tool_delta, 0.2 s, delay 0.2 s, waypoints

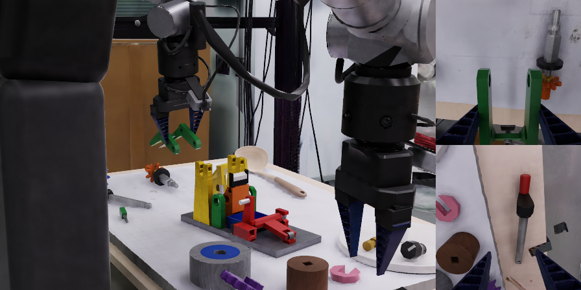R 191 308 758, 4 100 7, 39 5 -92, 56. L -86 282 1420, 2 98 17, -86 11 -50, 64. Camera 385, 0 21 98, 100 0 0

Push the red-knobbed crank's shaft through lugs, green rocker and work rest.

R503508511496498504501 L501506494500501491460
